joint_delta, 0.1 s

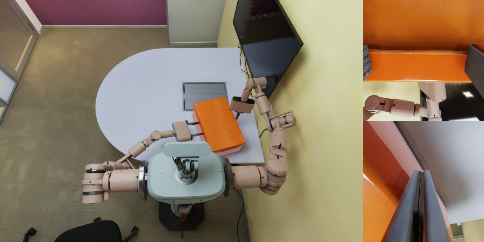R joints -27 63 51 -55 50 112 27, 509 -413 168, -15 1 -99, -25 -97 3, 0. L joints -102 -96 141 -78 -74 27 -110, 433 -131 152, 24 -96 -16, 97 24 1, 81. Camera -176 35 1413, 47 -3 -88, -3 -100 1

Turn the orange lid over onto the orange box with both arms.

R494503503498506498502500 L506491490508481501525501
